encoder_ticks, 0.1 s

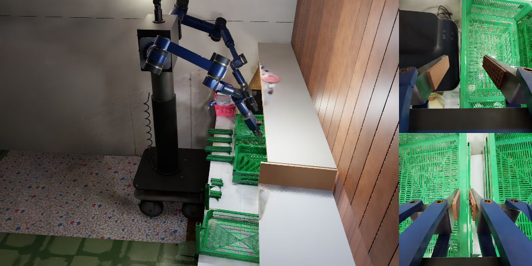R joints -24 71 -64 44 42 87, 584 -186 142, 53 9 -84, -4 -99 -12, 14. L joints 15 84 -60 131 -50 93, 563 66 196, 53 -11 -84, -3 -99 12, 58. Torso joints 203. Base. Camera 363 -1969 1366, -7 82 -56, 100 9 0
1769,2859,1322,2549,2522,3041,14,2221,3001,1367,3537,1476,3110,58,203,0,0,2048

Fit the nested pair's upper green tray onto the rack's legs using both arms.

1779,2845,1299,2554,2533,3044,0,2221,3001,1367,3537,1476,3110,60,203,0,0,2048
